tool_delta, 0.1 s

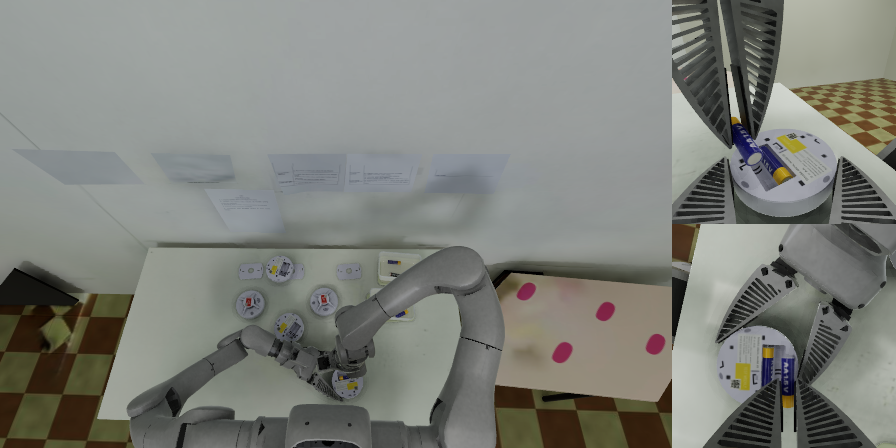R 25 1218 164, -1 100 0, -24 -1 97, 13. L 13 1271 128, 87 35 -34, -36 1 -93, 107. Camera 1296, -1 87 48, 100 1 0

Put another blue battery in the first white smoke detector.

R504493505501500501496 L500500500500500500496
